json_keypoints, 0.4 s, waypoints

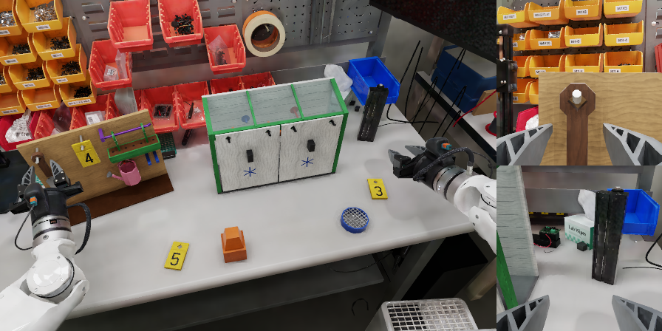R 579 -402 152, 93 19 -33, 20 -98 0, 46. L 585 470 196, 93 32 17, 33 -95 0, 36. Camera -8 10 774, 69 -3 -73, -8 -100 -3
{"right": {"points": [468.3, -425.2, 191.5, 572.6, -369.8, 152.4, 586.0, -434.2, 152.2]}, "left": {"points": [473.0, 431.5, 176.1, 594.1, 443.5, 196.0, 575.6, 496.9, 195.8]}}

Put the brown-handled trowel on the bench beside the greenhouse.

{"right": {"points": [468.3, -425.2, 191.6, 572.7, -370.4, 152.4, 585.9, -433.6, 152.2]}, "left": {"points": [473.7, 432.6, 177.7, 588.9, 461.7, 197.1, 582.4, 480.6, 197.2]}}
